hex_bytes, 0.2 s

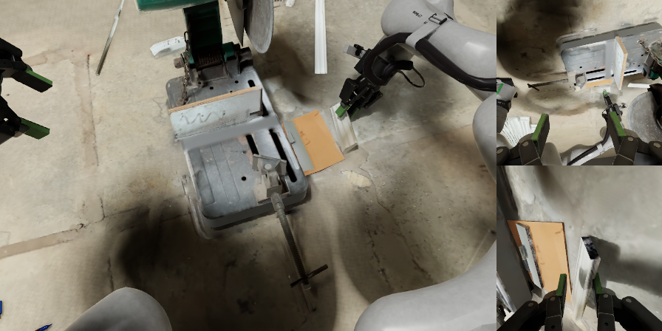R 241 807 650, -51 79 -34, 77 60 24, 36. L -293 399 337, 48 86 16, -18 -9 98, 75. Camera 846, -2 86 52, 100 3 0

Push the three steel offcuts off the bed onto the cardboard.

7E37A96527FC7F68059958008008008008008002D8
